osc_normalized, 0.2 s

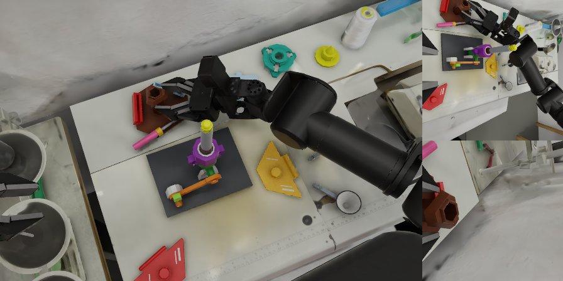R 525 -6 63, 53 78 -33, 83 -56 0, 48. L 318 223 334, -6 -71 -70, -100 9 0, 32. Camera 148 47 799, 32 -14 -94, -39 -92 0

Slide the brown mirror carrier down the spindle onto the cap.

[0.008, 0.012, -0.016, 0.000, 0.000, 0.000, 0.11, 0.000, 0.000, 0.000, 0.000, 0.000, 0.000, 0.37]
